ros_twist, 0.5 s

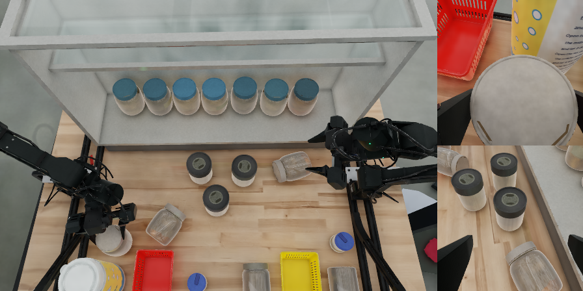R 32 -249 256, 14 77 -62, 98 -18 0, 79. L -168 320 110, -68 -13 -72, -20 98 1, 75. Camera -300 -21 1051, 41 3 -91, 1 -100 -2

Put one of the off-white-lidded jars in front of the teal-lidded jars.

right_twist: {linear: {x: 0.000, y: 0.000, z: 0.000}, angular: {x: 0.00, y: 0.00, z: 0.00}}
right_gripper: {position: 0.080}
left_twist: {linear: {x: -0.001, y: -0.002, z: 0.060}, angular: {x: 0.00, y: 0.00, z: 0.00}}
left_gripper: {position: 0.034}
